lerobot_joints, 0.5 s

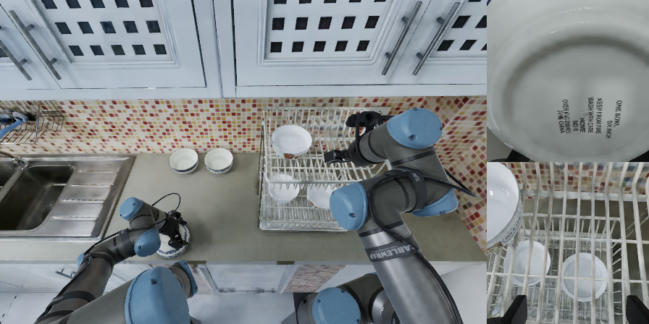R joints -72 -54 -111 -78 84 14, 374 -355 427, 49 2 -87, 3 -100 -1, 88. L joints -59 -70 -154 -54 68 -71, 295 211 35, 9 -36 -93, 97 23 1, 88. Camera -80 -60 983, 63 2 -78, 1 -100 -2
{"right_j1.pos": -71.9, "right_j2.pos": -54.1, "right_j3.pos": -110.5, "right_j4.pos": -78.1, "right_j5.pos": 83.8, "right_j6.pos": 14.2, "right_grip.pos": 100, "left_j1.pos": -59.2, "left_j2.pos": -70.4, "left_j3.pos": -153.6, "left_j4.pos": -54.2, "left_j5.pos": 68.1, "left_j6.pos": -70.6, "left_grip.pos": 100}

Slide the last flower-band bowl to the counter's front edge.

{"right_j1.pos": -71.9, "right_j2.pos": -54.1, "right_j3.pos": -110.5, "right_j4.pos": -78.1, "right_j5.pos": 83.8, "right_j6.pos": 14.2, "right_grip.pos": 100, "left_j1.pos": -51.3, "left_j2.pos": -68.2, "left_j3.pos": -153.7, "left_j4.pos": -59.1, "left_j5.pos": 69.4, "left_j6.pos": -62.8, "left_grip.pos": 100}
